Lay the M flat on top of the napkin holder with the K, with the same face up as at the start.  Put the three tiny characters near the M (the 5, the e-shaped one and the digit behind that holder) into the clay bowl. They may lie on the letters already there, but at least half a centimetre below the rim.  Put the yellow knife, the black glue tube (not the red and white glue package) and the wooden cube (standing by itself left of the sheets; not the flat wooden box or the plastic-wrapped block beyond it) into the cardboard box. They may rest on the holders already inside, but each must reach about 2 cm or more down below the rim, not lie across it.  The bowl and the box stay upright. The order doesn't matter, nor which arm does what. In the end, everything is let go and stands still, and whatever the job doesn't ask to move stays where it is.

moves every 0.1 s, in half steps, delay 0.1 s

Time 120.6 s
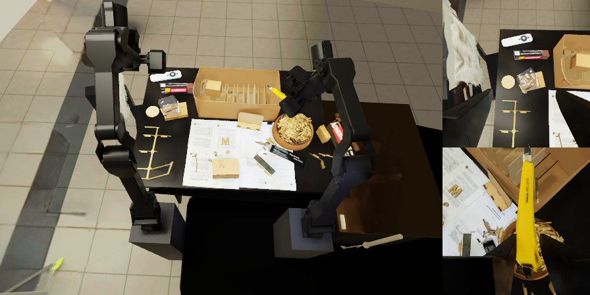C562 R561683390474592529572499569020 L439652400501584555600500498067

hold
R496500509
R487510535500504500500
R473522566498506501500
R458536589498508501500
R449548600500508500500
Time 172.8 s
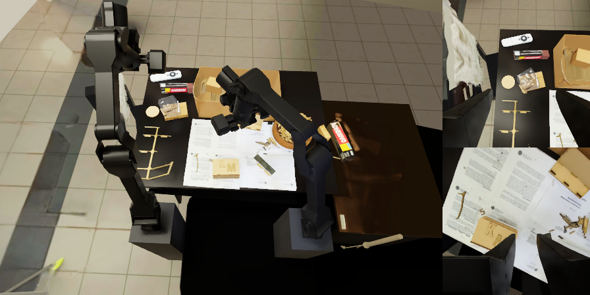C562 R512696368494600503589503545022 L439652400501584555600500498067

R398624464483464484500
R411620458483466484500
R432600459486474487500
R461564472492484492500
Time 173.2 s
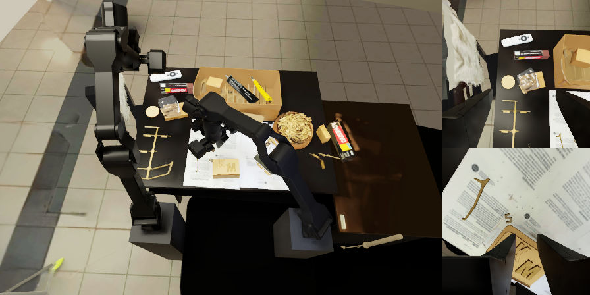C562 R494720360506599491576501565022 L439652400501584555600500498067

R484526488497494497500
R496504499
hold
hold
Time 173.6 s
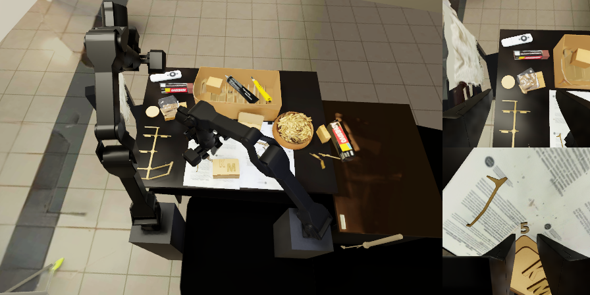C562 R491726358509599489573501568022 L439652400501584555600500498067

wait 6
R502510499497500497500
R506520498493500491500
R503526497496500493500
R501526498
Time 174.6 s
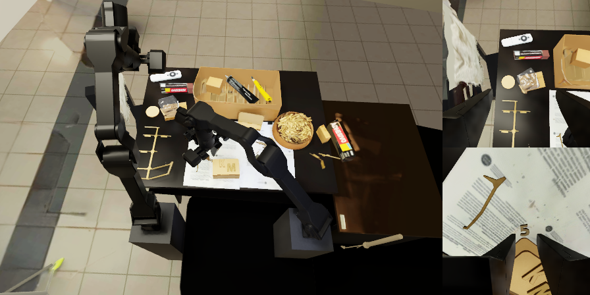C562 R491728358512598487573500568022 L439652400501584555600500498067

R500522500
R500516500
R500508500500500500495
R500504500500500500495
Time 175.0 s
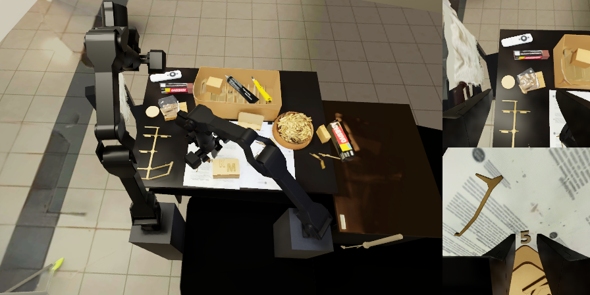C562 R492732357513598486573500568020 L439652400501584555600500498067

R498498501501500502495
R500500500500500500495
R500500500500500500495
R501498502500500500495
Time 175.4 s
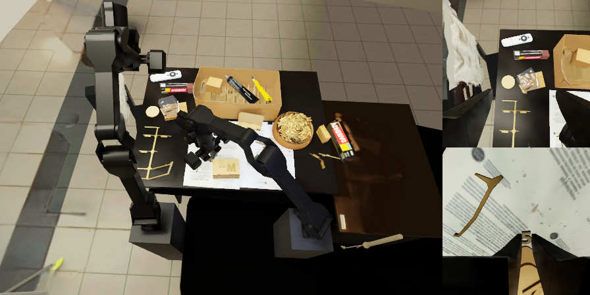C562 R491732357513598486573500568010 L439652400501584555600500498067

R499500502500500500495
R498500501500500500495
R500502500500500500495
R501500498500500500495
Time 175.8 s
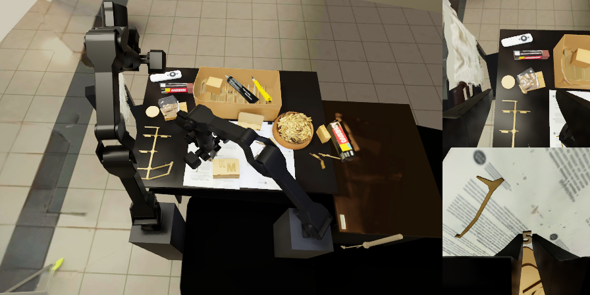C562 R491732358513598486573500568008 L439652400501584555600500498067

R500500500500498500508
R501476502502502501500
R501456502503506503500
R507430502507518509500
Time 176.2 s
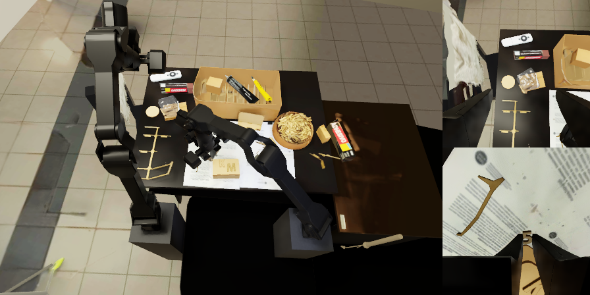C562 R491729358512598487573500568008 L439652400501584555600500498067

R514414504512528513500
R530412510513534515500
R542414515513534515500
R547418518513532515500
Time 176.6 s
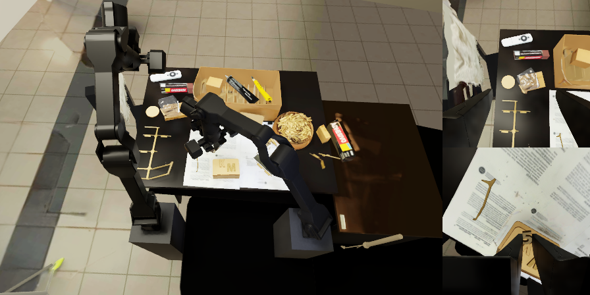C562 R495713359502600494585501553008 L439652400501584555600500498067

R544422515513530515500
R525454508508518508500
R509486502502506501500
hold
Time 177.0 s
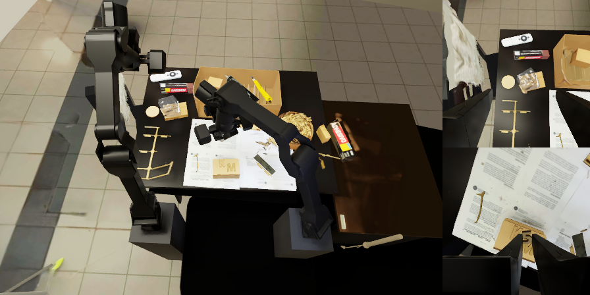C562 R502700362494600501593505538008 L439652400501584555600500498067

hold
hold
hold
R509502510500502500500
R536510533499510498500
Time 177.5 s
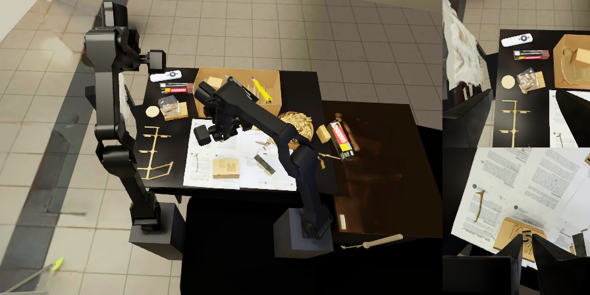C562 R502701362495600501592504538008 L439652400501584555600500498067

R578522563499518496500
R615532584497526497500
R648540589496532495500
R673544582496536495500
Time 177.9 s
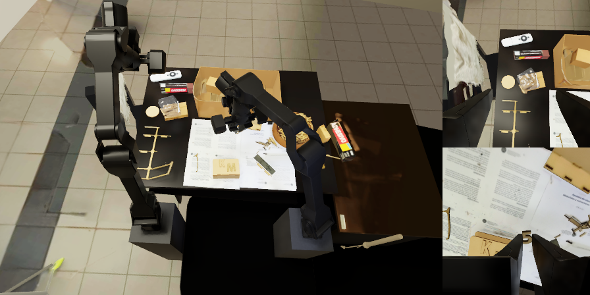C562 R519706375497600500597503525008 L439652400501584555600500498067

R687546566496536495500
R690544546495536495500
R677542523495534497500
R651536505495528497500
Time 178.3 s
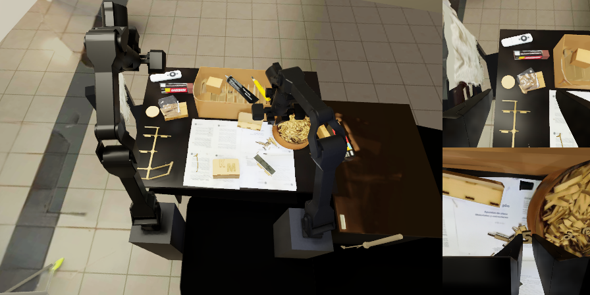C562 R556714387499600497600501499008 L439652400501584555600500498067

R615528495496522499500
R569516493498514499500
R526506497
R504500499
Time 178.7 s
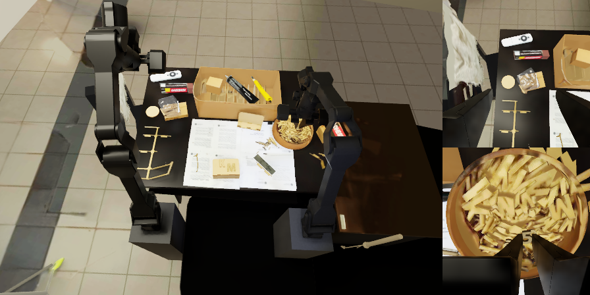C562 R576719386499600495599500486008 L439652400501584555600500498067

hold
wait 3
R502512499
R500520500
R500524500
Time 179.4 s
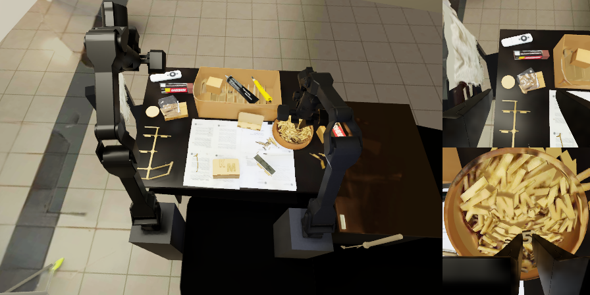C562 R576720386499600495599500486008 L439652400501584555600500498067

R500522500
R500520500
R500516500
R500510500500500500519
